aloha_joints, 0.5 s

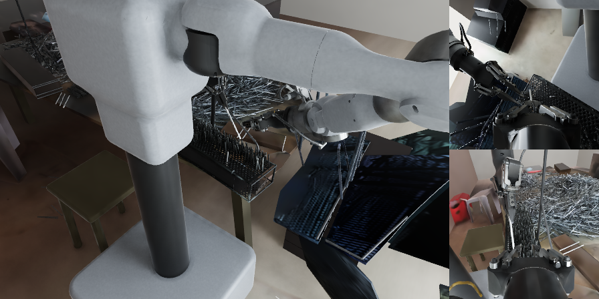R joints 24 5 -99 118 49 12 -32, 273 -107 757, 11 87 -49, 98 -17 -9, 22. L joints -23 -41 71 -131 -7 10 45, 254 -50 794, -6 -57 -82, -47 74 -48, 3. Camera -432 -549 1324, 63 46 -63, 60 -80 0
[-0.399, -0.715, 1.240, -2.281, -0.119, 0.179, 0.779, 0.04, 0.417, 0.093, -1.732, 2.065, 0.864, 0.202, -0.559, 0.25]

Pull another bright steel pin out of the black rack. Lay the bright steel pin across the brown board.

[-0.398, -0.715, 1.240, -2.281, -0.119, 0.179, 0.779, 0.00, 0.395, 0.059, -1.753, 2.047, 0.797, 0.308, -0.591, 0.25]
